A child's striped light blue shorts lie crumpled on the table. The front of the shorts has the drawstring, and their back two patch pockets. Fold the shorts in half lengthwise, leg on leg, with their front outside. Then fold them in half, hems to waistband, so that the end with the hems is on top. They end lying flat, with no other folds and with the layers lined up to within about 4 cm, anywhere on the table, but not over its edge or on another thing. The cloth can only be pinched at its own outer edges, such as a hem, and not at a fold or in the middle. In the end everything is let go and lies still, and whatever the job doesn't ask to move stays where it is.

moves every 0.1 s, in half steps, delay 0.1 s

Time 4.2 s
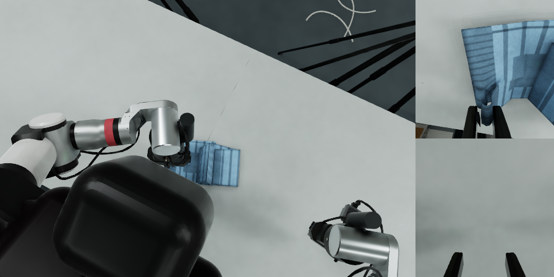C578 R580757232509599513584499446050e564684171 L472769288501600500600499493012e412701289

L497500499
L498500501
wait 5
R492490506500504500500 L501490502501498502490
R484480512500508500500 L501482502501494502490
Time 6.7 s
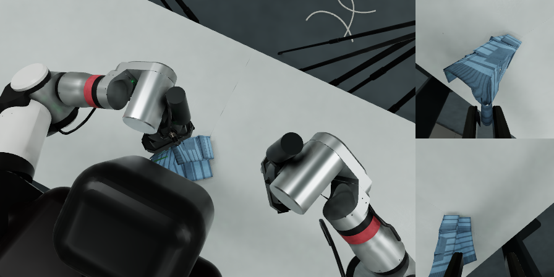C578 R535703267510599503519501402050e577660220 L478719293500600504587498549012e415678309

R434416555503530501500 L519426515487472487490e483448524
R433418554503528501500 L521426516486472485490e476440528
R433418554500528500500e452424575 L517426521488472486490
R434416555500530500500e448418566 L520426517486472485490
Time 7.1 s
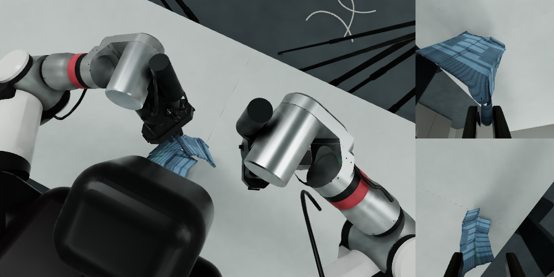C578 R521686278509600500496501400050e571646237 L482704296510599495575496566012e412670313

R432416556501530502500 L520426517486472485490
R431418554501530502500 L520426517486472485490e473450513
R436424547501528502500 L519430515486474485490e467444514
R442428545501526502500 L513438518489476487490
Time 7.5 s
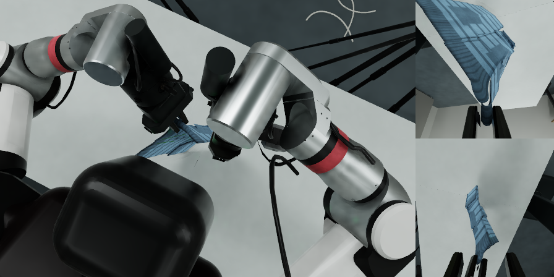C578 R508670289508600498473500404050e559632249 L486690298522597487560497580012e409663315

R452440537500522500500e443434520 L513448513490480489490
R457448530500520500500e446442513 L514452511490482489490
R468458525502516499500 L511462508494486492490e484472504
R472468521500512500500 L508470507495490494490e481470503
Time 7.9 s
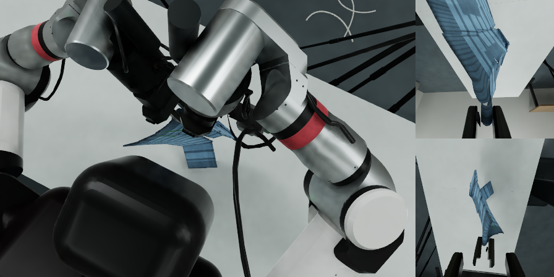C578 R499658296506600497458500409050e548620254 L488679301531594483548500588012e406658316

R485484510 L503486505498494496490
R495496503 L501496502
hold
hold
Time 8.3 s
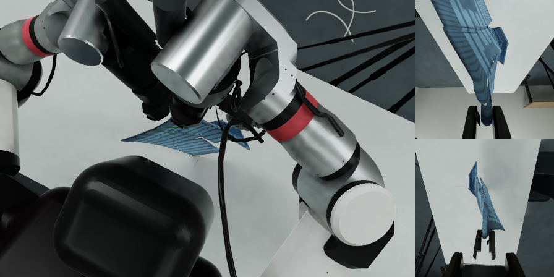C578 R496655298506600497455500411050e544618255 L489676301534593483545500589012e404655317

hold
hold
hold
hold
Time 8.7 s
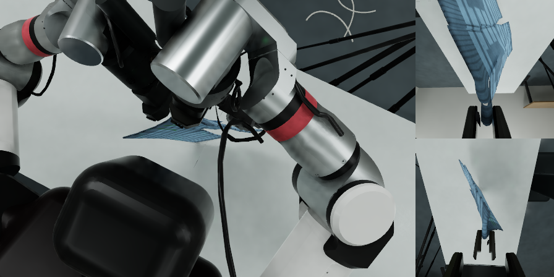C578 R496655298506600496455500411050e544618255 L489677301534593483545500589012e404655317

hold
hold
hold
hold
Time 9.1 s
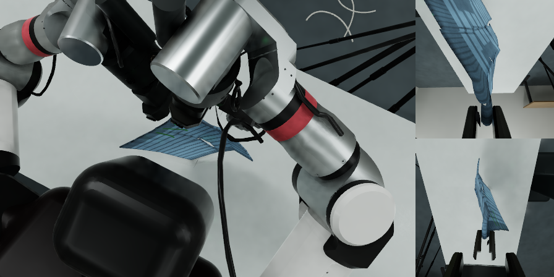C578 R496655298506600496455500411050e544618255 L489677301534593483545500589012e404655317

hold
hold
hold
hold
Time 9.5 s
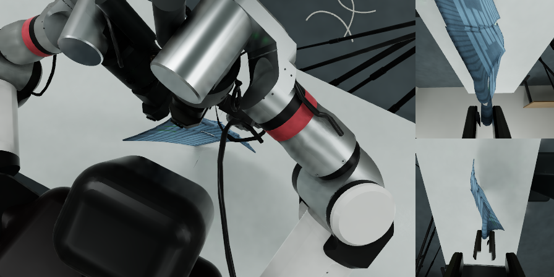C578 R496655298506600496455500411050e544618255 L489677301534593483545500589012e404655317

hold
hold
hold
hold
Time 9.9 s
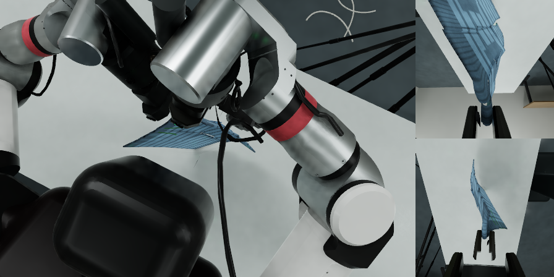C578 R496655298506600496455500411050e544618255 L489677301534593483545500589012e404655317

hold
hold
hold
hold
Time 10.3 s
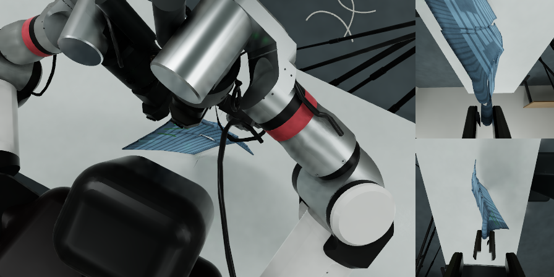C578 R496655298506600496455500411050e544618255 L489677301534593483545500589012e404655317

hold
hold
hold
hold
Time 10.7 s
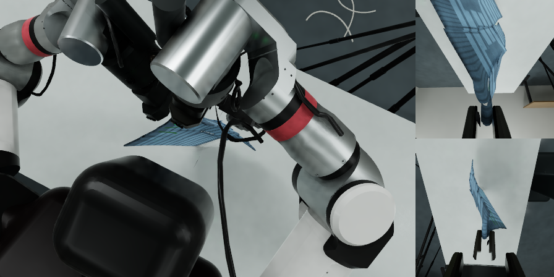C578 R496655298506600496455500411050e544618255 L489677301534593483545500589012e404655317

hold
hold
hold
hold
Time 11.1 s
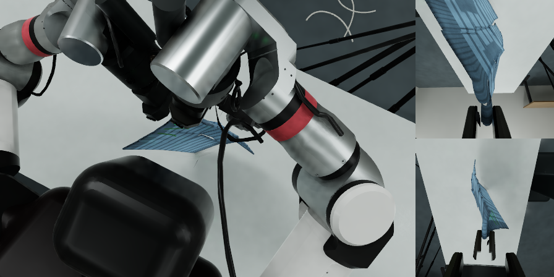C578 R496655298506600496455500411050e544618255 L489677301534593483545500589012e404655317

hold
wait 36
R503518496507496496500
R505536493514494493500
R510564488518492491500
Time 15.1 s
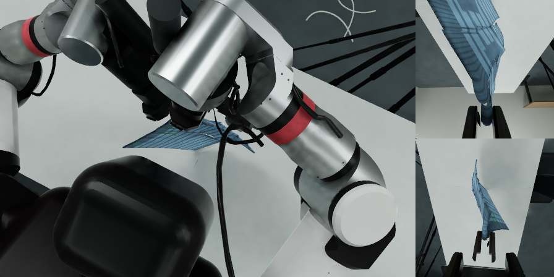C578 R496657297508600500456504410050e545619254 L489677301534593483545500589012e404655317

R513580489520490490500
R513580494512492492500
R513568498
R511556504
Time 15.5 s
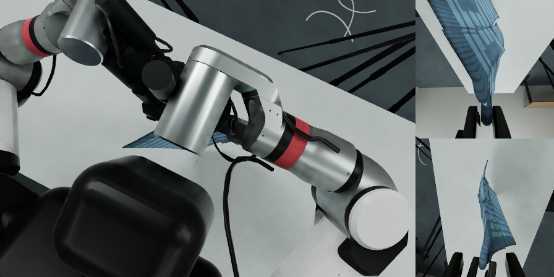C578 R498672296514598512462516409050e552625252 L489677301534593483545500589012e404655317

R509548504
R505528502501500502460
R504510498501500502460
R502500499500502500463
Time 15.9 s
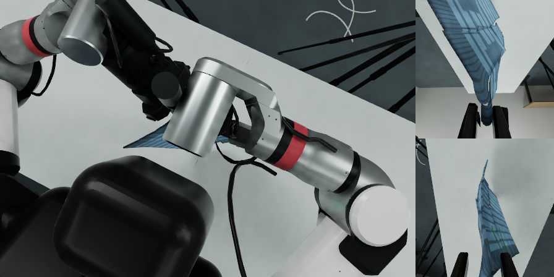C578 R499679297514598512462516409028e554629252 L489677301534593483545500589012e404655317

R501500502500502500482
R501500502500500500482
R501500502500500500482
hold
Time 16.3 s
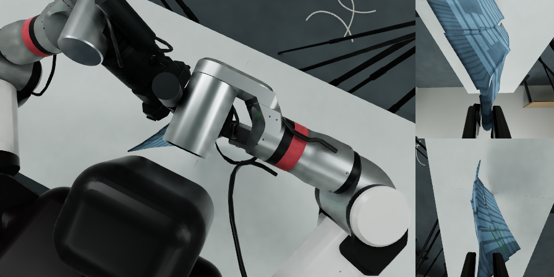C578 R499679297514598512462516409018e554629252 L489677301534593483545500589012e404655317

hold
hold
hold
hold
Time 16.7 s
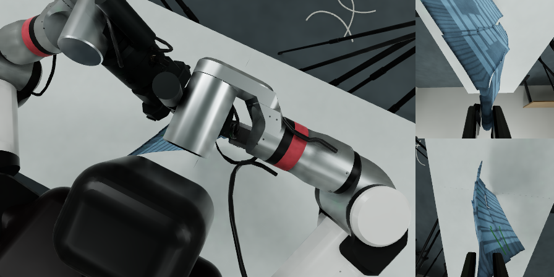C578 R499679297513598512462516409018e554629252 L489677301534593483545500589012e404655317

L500500500500500500524
L500500500500500500524
R499500498500500500488 L500500500500500500518
R498500496500498500489
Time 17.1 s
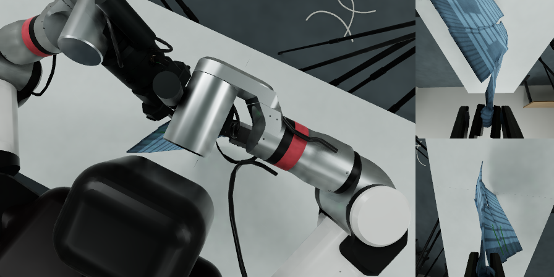C578 R499679297514598512461516409012e554629252 L489677301534593483545500589033e404655317

R499500498500498500489
hold
hold
L495486503500500500516
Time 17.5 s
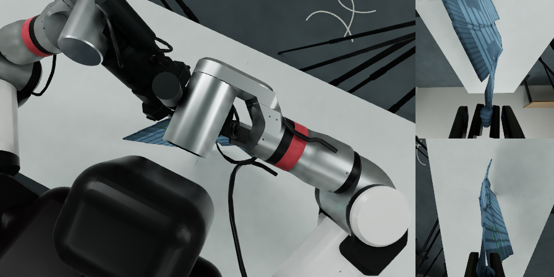C578 R499679297514598512462516409012e554629252 L489677301534593483545500589034e403654317

L489472505500500500516
R520498495498502501490 L484456512500498496509
R539498489496502500490 L479450517499496494500
R575496480493504499490 L485490514496494488500e455496491
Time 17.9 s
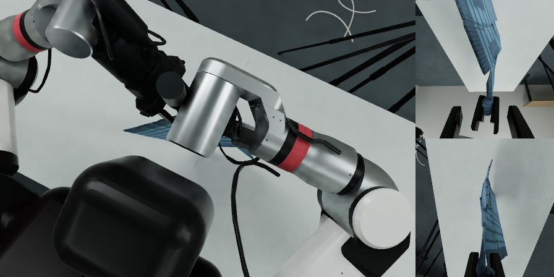C578 R501679296513598511462515409012e556629250 L486671302535592482545500589049e401653316

R597496474490504498490 L496532509494492483500e443524484
R609496473488506499490e556486437 L496566504490490485500
R607496472488506499490e548484436 L500570504492490484500
R610494474490508498490 L500572504493492486500
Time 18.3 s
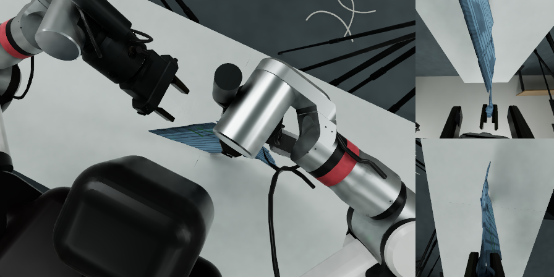C578 R520678291514599504460509409012e566628241 L486677304546586481540499592049e392657313

R609496473487508497490 L500570504493492486500
R599496475488506499490 L502564504493492486500
R589496476491506500490 L503558501491492487500
R569496481493506499490e514482462 L502544499493494490500
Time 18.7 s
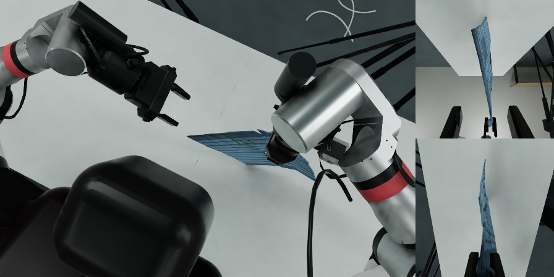C578 R541677286516599496457503410012e573627230 L486690305557580480535499594049e384667307

R551498486495504498490e508480471 L500534500496496491500
R527496496 L501516502
R511498499 L500506500
hold
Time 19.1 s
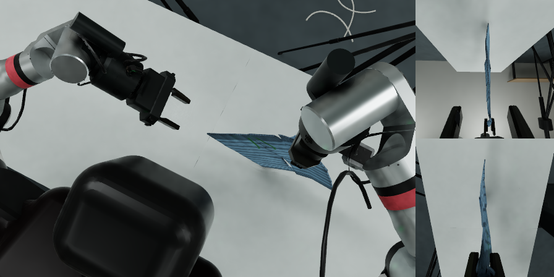C578 R549677284516598492455500411012e574625226 L486695305561577479533500595049e381672303

hold
hold
hold
hold
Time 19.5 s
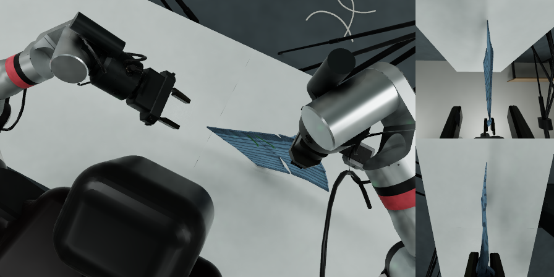C578 R549677284516598492455500411012e574625226 L486695305561577479532500595049e381672303

hold
hold
hold
hold
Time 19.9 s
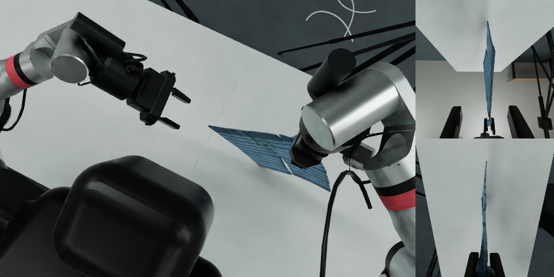C578 R550677284516598492455500411012e574625226 L487695305561576479532500595049e381672303

hold
hold
hold
hold
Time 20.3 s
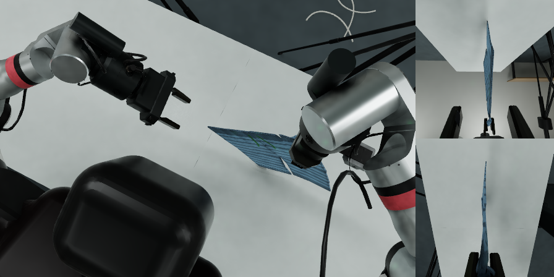C578 R550677284516598492455500411012e574625226 L487695305561576479532500595049e381672303

hold
hold
hold
hold
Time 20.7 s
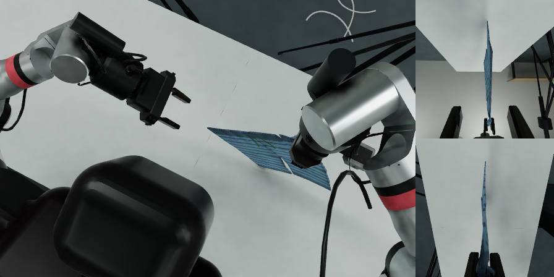C578 R550677284516598492455500411012e574625226 L487695305561576479532500595049e381672303

hold
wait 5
L509514500499500498500
L518526500496500496500
L530548498492502493500
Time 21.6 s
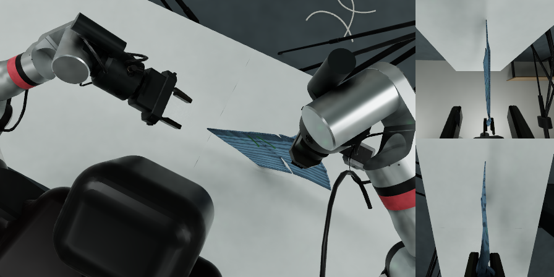C578 R550677284516598492455500411012e574625226 L488697305562575479532500595049e382674303

L539560498490502489500
L547572497488502488500
L552578497487502487500
L549568491488502490500
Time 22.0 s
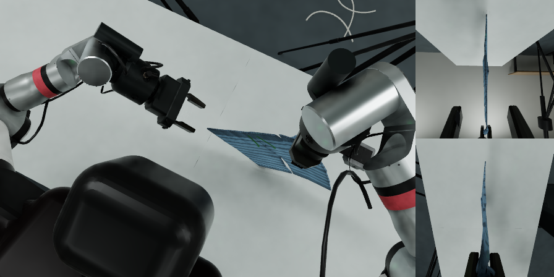C578 R550677284516598492455500411012e574625226 L496709305568569474534502594049e388683300

L544556485491502496500
L539542485
L537534484
L531526487
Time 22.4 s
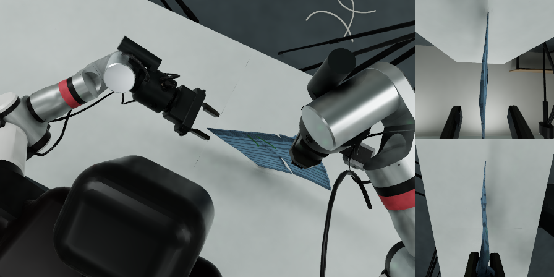C578 R550677284516598492455500411012e574625226 L505720303570565470535506594049e396691297

L528522488
L517512494502500499460e516514492
L507504496500500500460e508510494
L499500498500500500464
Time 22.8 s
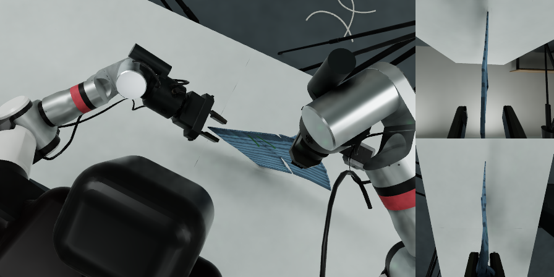C578 R550677284516598492455500411012e574625226 L509723301570565470535505594027e400693296

L497500499500500500484
L498500501500500500489
L499500503500500500489
L500500500500500500489
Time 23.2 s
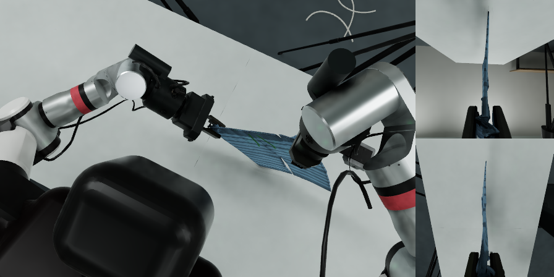C578 R550677284516598492455500411012e574625225 L509723301570565470535505594012e400694296

hold
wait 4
R507508501506500504490 L503490505505500506490
R517514503510498506490 L507482510510502511490
R533524504516498510490 L516464519520504517490
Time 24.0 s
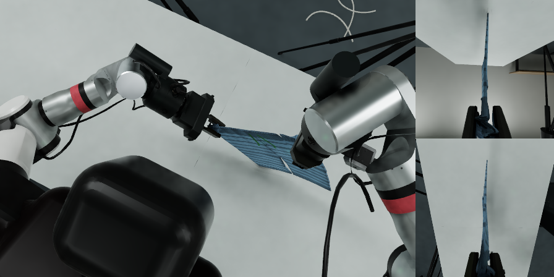C578 R551678284515599495456502410012e575625223 L509722302568567472534505594012e401692297

R538532505522496513490 L521456523525502523490
R554542505529496519490 L527438531535504530490
R562550507533496522490 L529430535540506536490
R578556513538498522490 L540418549547506537490
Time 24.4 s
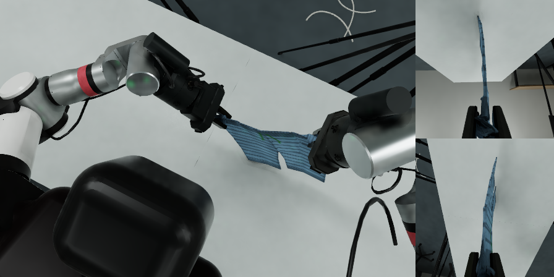C578 R559684286503599514459514410012e580627209 L513714307552584484536495593012e411681307

R582560522540498522490 L547418559548506539490
R585558540537500515490 L555436571543504528490
R580556558533500508490 L559456582536502518490
R560542575529500499490 L550490587525500510490e572470487
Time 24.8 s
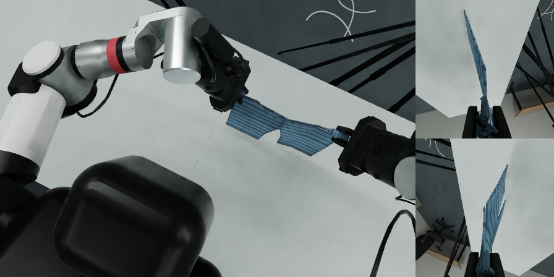C578 R576694294491590542460535415012e582630198 L522700320531594511542476588012e431663314

R549534581522502496490 L548504583518500500490e556490483
R533522575517500494490 L539514570511500495490
R528516564513500496490 L535510561509500496490
R518510549511500495490 L527508545507500496490
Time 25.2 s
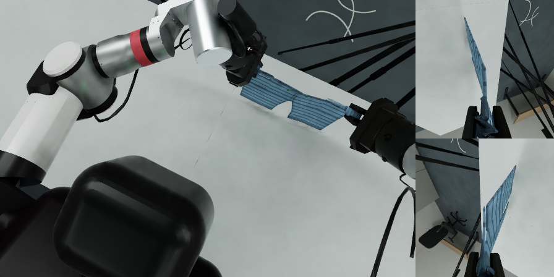C578 R586700308494583555461549422012e582638206 L530701337531592522542466584012e442659311

R513506540510500497490 L520506532505500497490
R504502522 L510504515
R500500509 L504500503
R496502502
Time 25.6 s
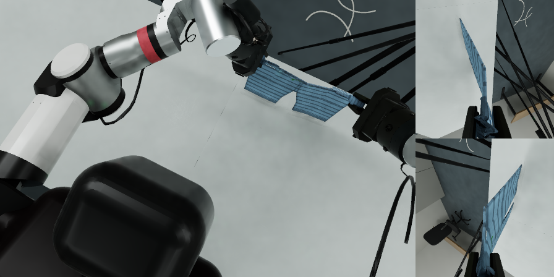C578 R589701314496581559462553424012e582642210 L533702342532591525541463583012e446658310

R496502502
R496502502
R496500502
hold
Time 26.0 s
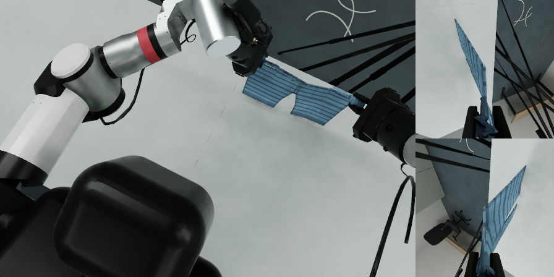C578 R589701314495581559462553424012e582642210 L533702342532591525542463583012e446658310

hold
hold
hold
hold
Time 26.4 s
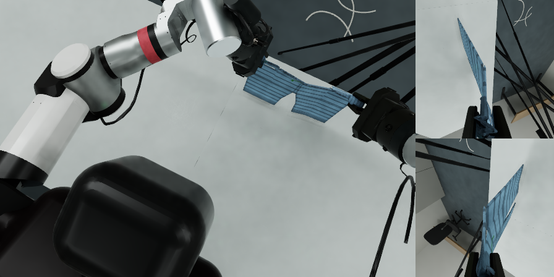C578 R588701315495581559462553424012e582642210 L533702342532591525542462583012e446658309

hold
hold
hold
R495504489 L495504489
